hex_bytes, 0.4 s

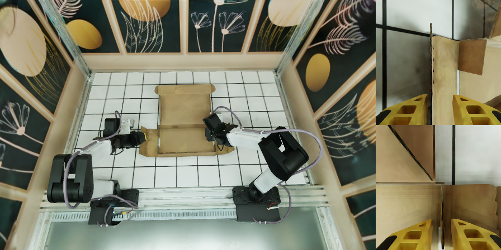R 137 917 470, -4 84 54, 100 1 6, 18. L -211 901 428, 54 72 43, 80 -60 2, 22. Camera 951, 1 87 49, 100 -1 0

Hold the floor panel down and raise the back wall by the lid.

8027FC7FB8017EC801F5280A8057F6805812803E61
